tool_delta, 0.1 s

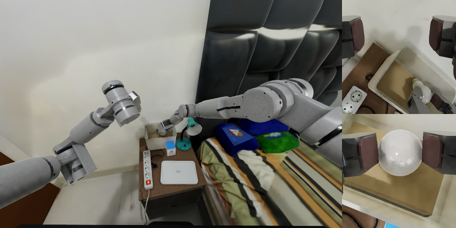R -67 695 687, -28 81 51, 87 -1 48, 47. L -264 496 632, -18 75 63, 67 -37 64, 88. Base. Camera 850, 0 61 80, 100 0 0

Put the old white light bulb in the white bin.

R500498502500500500499 L500500500500500500499 B500500500
